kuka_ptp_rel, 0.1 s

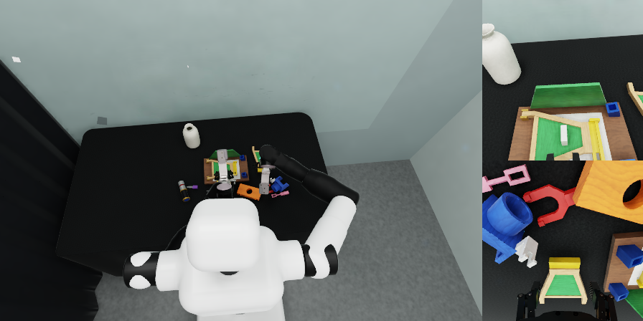R joints 63 37 -74 -88 -48 -32 72, 502 -165 66, 34 -3 -94, 9 100 0, 67. L joints -14 2 42 -98 -47 42 64, 486 28 78, 76 3 -64, 4 -100 0, 25. Camera -132 -21 1238, 50 -3 -87, -6 -100 0

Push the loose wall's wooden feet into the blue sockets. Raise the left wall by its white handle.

R: PTP_REL {A1 -0.33, A2 -0.72, A3 -0.43, A4 1.68, A5 -1.18, A6 -0.24, A7 -1.43}
R: GRIP(66.2)
L: PTP_REL {A1 -1.10, A2 0.08, A3 0.04, A4 2.13, A5 0.00, A6 -1.07, A7 -1.30}
L: GRIP(23.8)
